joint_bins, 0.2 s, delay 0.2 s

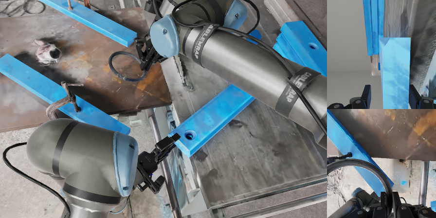R joints -60 -115 -78 -71 114 27, 606 -56 242, -9 38 -92, 4 -92 -39, 11. L joints -116 -159 -111 89 58 91, 444 -144 25, 52 -86 -4, -2 3 -100, 53. Camera 103 38 814, 51 -18 -84, -19 -98 9

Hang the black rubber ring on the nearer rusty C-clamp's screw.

134 110 156 116 135 110 0 136 127 117 140 120 128 153
